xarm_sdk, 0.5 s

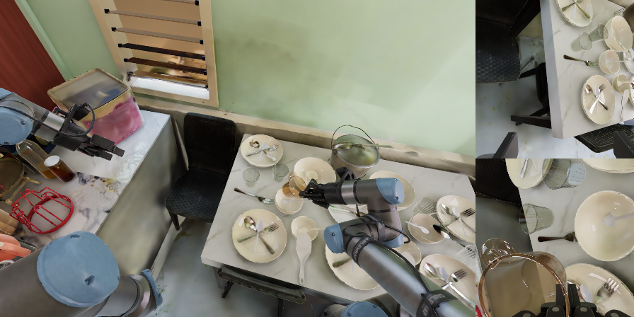R 411 -288 178, 39 57 -72, -41 -60 -69, 6. L 457 360 356, 11 -63 -77, -30 -76 58, 88. Camera -42 -29 953, 63 -1 -78, -1 -100 1
right.set_servo_cartesian([411.2, -288.4, 177.9, -136.2, 0.0, -34.2])
right.set_gripper_position(60)
left.set_servo_cartesian([456.6, 359.5, 356.1, 143.1, -15.6, -10.1])
left.set_gripper_position(850)

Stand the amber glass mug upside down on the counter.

right.set_servo_cartesian([427.1, -134.3, 220.5, -114.2, 0.1, -34.1])
right.set_gripper_position(1)
left.set_servo_cartesian([503.8, 309.9, 344.3, 122.8, -12.2, -18.9])
